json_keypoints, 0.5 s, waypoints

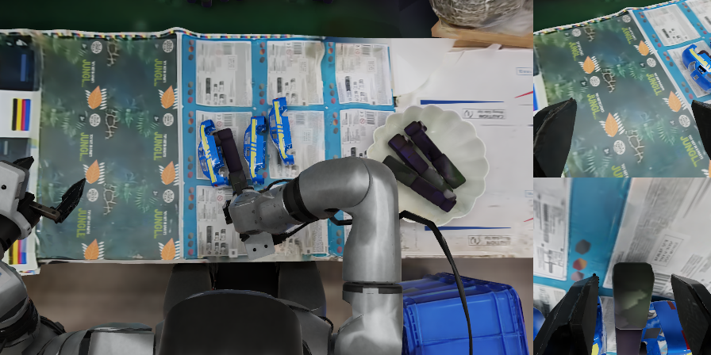R 199 0 24, 17 6 -98, -30 95 1, 51. L 228 279 198, 73 -33 -60, -37 -93 6, 80. Camera 143 3 872, 12 -5 -99, 0 -100 5
{"right": {"points": [178.6, -7.4, 142.3, 209.5, -34.2, 24.0, 188.3, 33.4, 24.4]}, "left": {"points": [140.4, 318.1, 270.2, 209.2, 232.4, 200.8, 246.0, 324.9, 194.6]}}

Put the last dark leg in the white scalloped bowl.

{"right": {"points": [181.6, -7.7, 137.6, 205.0, -10.1, 19.5, 199.0, 9.0, 19.6]}, "left": {"points": [140.4, 318.1, 270.3, 209.2, 232.4, 200.9, 246.0, 324.9, 194.8]}}
